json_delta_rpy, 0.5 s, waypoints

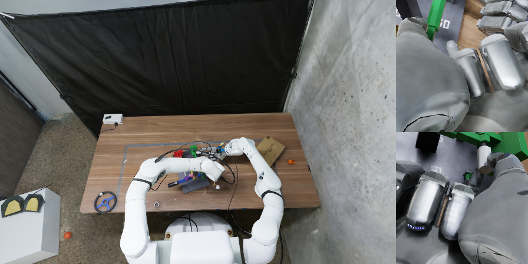R 629 -22 108, 8 99 -8, 7 7 99, 12, tips -37 -153 228, -37 -174 230, -13 -144 130, 6 -146 130, 25 -150 123. L 512 -30 121, 69 58 -42, 17 -71 -69, 35, tips -38 140 236, -37 183 235, -12 143 138, 9 144 134, 28 149 125. Camera -86 2 1391, 56 -1 -83, -4 -100 -2

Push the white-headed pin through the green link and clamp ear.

{"right": {"position": {"x": 0.2, "y": -0.1, "z": -0.1}, "rotation": {"roll": 0.0, "pitch": 0.0, "yaw": -0.1}, "grip": 0.00, "thumb": {"thumb_x": -0.1, "thumb_y": 0.3, "thumb_z": 0.1}, "index": {"index_x": 0.1, "index_y": 0.3, "index_z": -0.1}}, "left": {"position": {"x": -27.3, "y": -0.1, "z": 37.5}, "rotation": {"roll": -20.1, "pitch": 24.3, "yaw": 7.7}, "grip": 0.41, "thumb": {"thumb_x": 0.0, "thumb_y": 0.1, "thumb_z": 0.0}, "index": {"index_x": 0.0, "index_y": -0.1, "index_z": 0.0}, "ring": {"ring_x": 0.1, "ring_y": -0.1, "ring_z": 0.1}, "little": {"little_x": -0.1, "little_y": 0.1, "little_z": -0.1}}}
